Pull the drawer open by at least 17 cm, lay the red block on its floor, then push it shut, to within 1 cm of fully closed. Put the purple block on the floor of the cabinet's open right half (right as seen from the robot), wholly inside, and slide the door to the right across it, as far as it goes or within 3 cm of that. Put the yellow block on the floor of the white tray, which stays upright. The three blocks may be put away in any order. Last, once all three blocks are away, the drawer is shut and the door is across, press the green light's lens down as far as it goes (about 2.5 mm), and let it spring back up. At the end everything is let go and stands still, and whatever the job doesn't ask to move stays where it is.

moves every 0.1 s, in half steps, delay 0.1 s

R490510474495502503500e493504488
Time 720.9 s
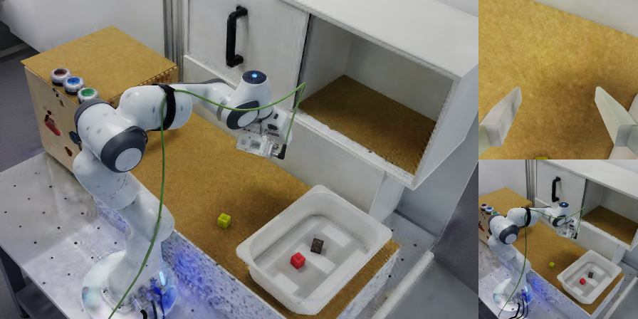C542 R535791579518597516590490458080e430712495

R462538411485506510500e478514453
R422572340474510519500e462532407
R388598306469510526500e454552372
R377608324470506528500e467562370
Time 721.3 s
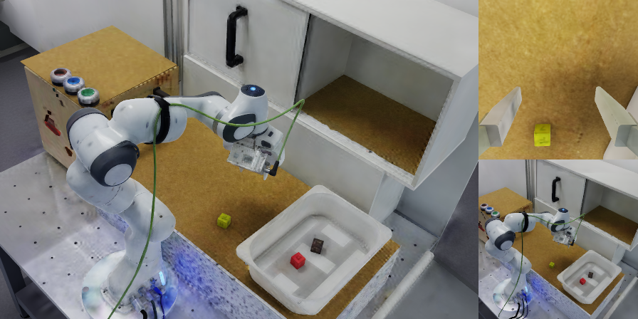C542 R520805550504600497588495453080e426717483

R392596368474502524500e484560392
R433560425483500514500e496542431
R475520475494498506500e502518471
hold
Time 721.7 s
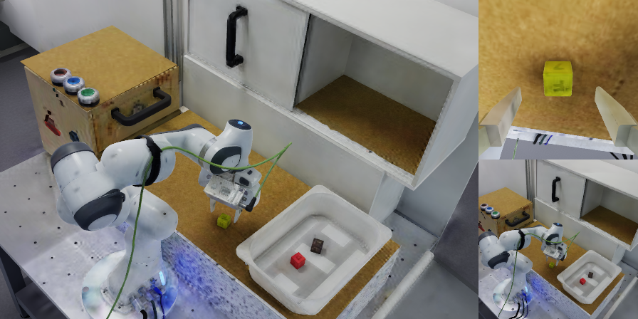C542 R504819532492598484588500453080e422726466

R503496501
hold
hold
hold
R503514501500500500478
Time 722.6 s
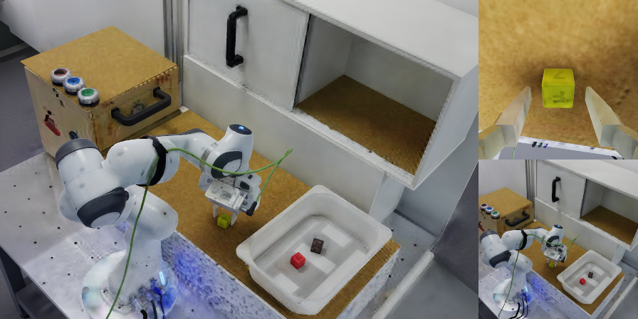C542 R505825532491598485589501454059e424724468

R502508499499500498460
R503498501499500498460
R503500501500500500469
R500500500500500500469
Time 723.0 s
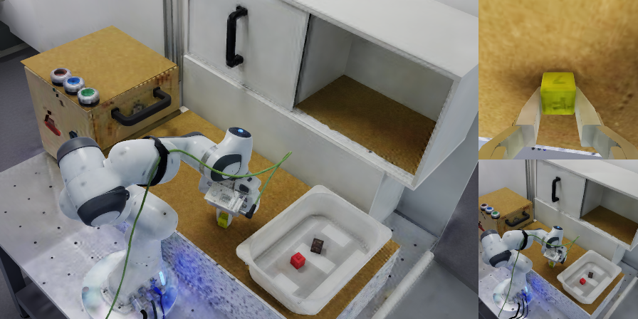C542 R505826532492598484588500453032e424724468

R500500500500500500469
R512460493
R527418487
R544396476
R551410472
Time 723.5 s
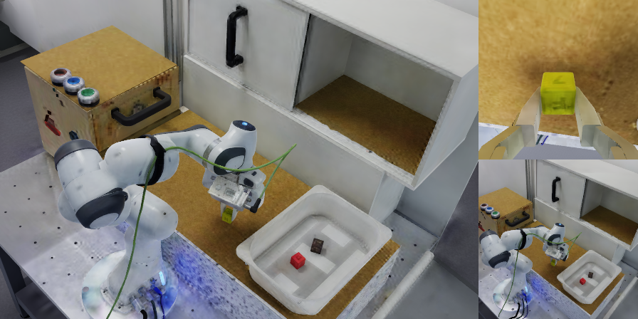C542 R510813529492598485588500453032e424724468

R557424471
R560422471
R534450483
R508488498
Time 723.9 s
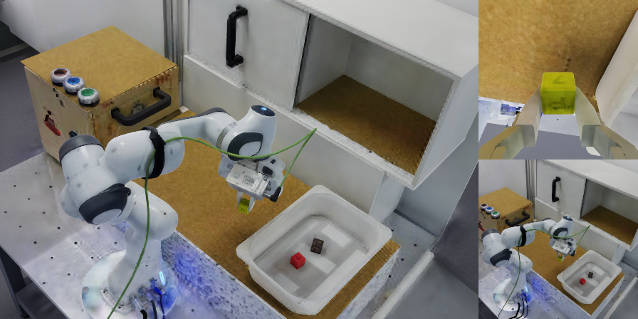C542 R521797523492598484588500453032e425723469

R493512504
R499506503
hold
hold
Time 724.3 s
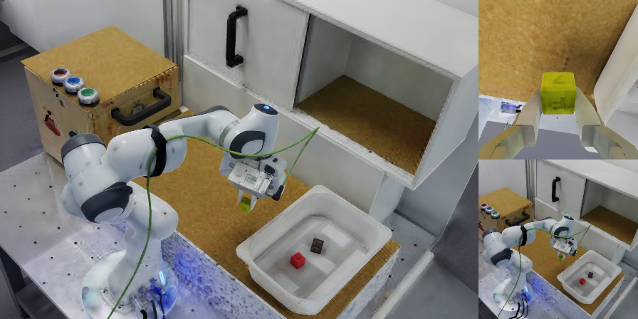C542 R521799524492598484588500453032e426722471

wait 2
R503498496e495500503
R516490491498498497490e492492518
R534478483497496495490e488480541
R552470478496492493490e490468568
R563468474495490496490e497462586
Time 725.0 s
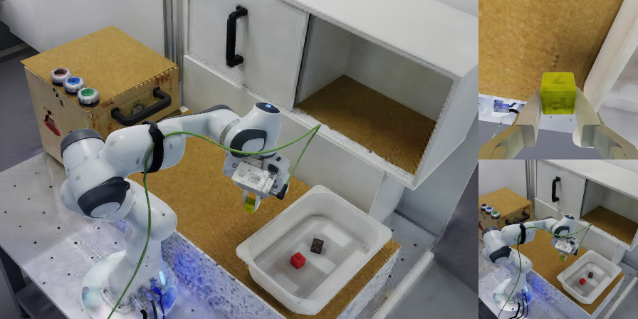C542 R527795521496598483590496456032e425719477

R572470469493488495490e510462595
R580474467492484498490e524464601
R589482467493480499490e542468600
R593492462495478503490e559474593
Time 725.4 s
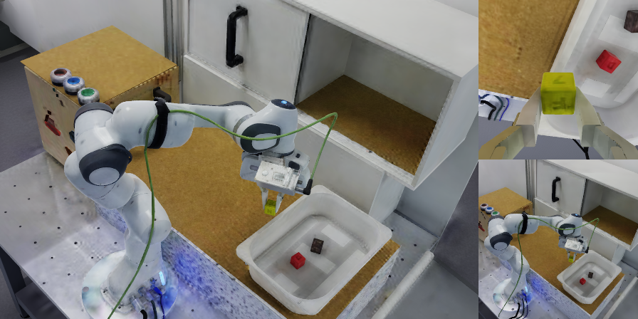C542 R543790513500597477594492467032e430713495

R596504458496476505490e574482580
R595516456499476507490e583490564
R592528456502476508490e590496546
R588534456504476507490e589502528
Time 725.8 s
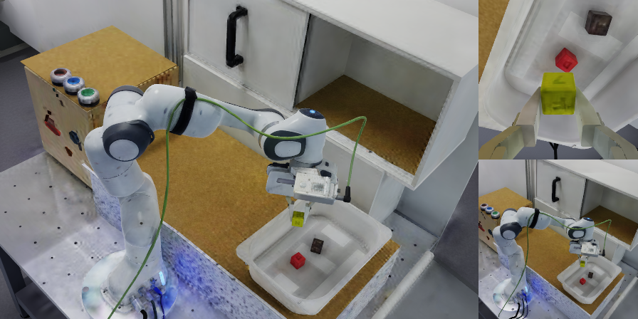C542 R562793503500597476599496485032e444710508

R579538456507478505490e582508512
R567536460509480504490e571510500
R553532464509484504490e558510493
R538524474506488503490e544510492
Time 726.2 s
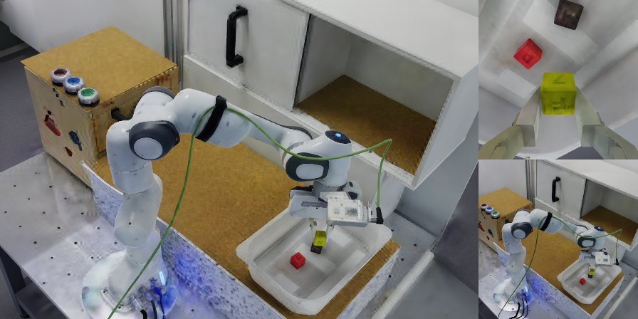C542 R576801493500598481600500500032e458711510

R524512489504494500490e525506495
R511502499e508502498
hold
hold
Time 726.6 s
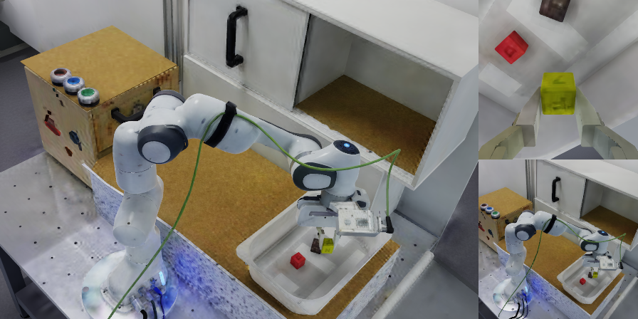C542 R579803491501598482600500502032e463712509

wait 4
R502522499
R503544496
R505560497
R506560494
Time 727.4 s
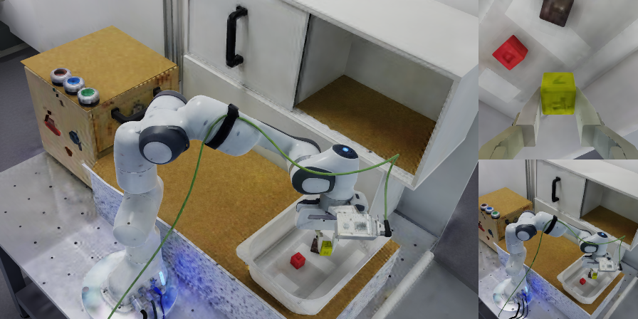C542 R579810492500599483600500503032e465713508

R507552496
R505552497
R505548497
R503542496
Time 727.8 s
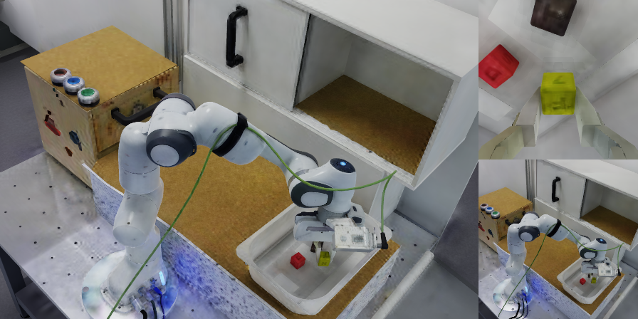C542 R580821491500599483600500503032e469714508

R503528496
R503524498
R503512498498500501519
R503506498498500501519
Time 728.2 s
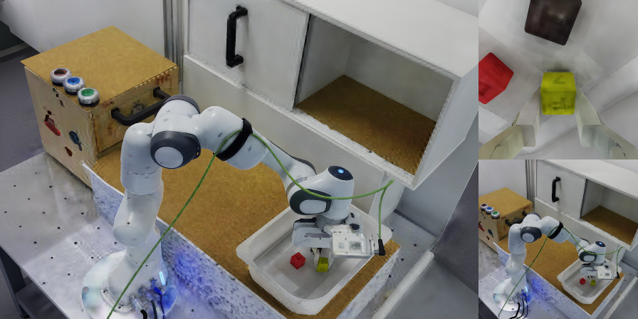C542 R579826491500599483600500503034e471715508

R503500498500500500515
hold
hold
hold
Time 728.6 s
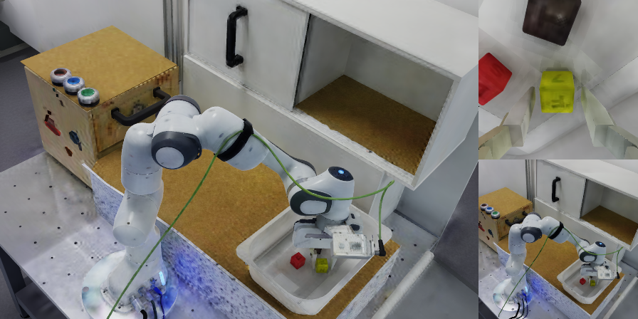C542 R580826491500598483600500503049e470714508

hold
R501466502
R502428503
R497432520511508499509
R493466533520516498509
R495506540526520497500
